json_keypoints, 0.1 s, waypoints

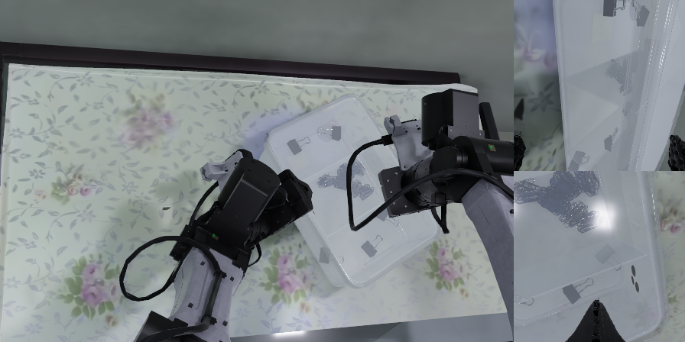R 355 -268 134, 13 -22 -97, 15 -96 24, 0. L 356 -100 72, 35 -73 -59, 29 -52 80, 94. Camera 144 205 872, 30 -30 -90, -9 -95 29
{"right": {"points": [339.2, -241.6, 249.7, 353.5, -258.7, 131.4, 356.5, -277.9, 136.2]}, "left": {"points": [314.5, -12.5, 143.6, 372.6, -129.3, 118.3, 339.9, -70.0, 26.6]}}

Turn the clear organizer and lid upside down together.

{"right": {"points": [363.2, -253.0, 247.7, 387.7, -272.7, 131.5, 393.7, -290.8, 137.5]}, "left": {"points": [302.9, -11.0, 159.4, 358.6, -130.3, 141.2, 330.6, -74.2, 45.9]}}
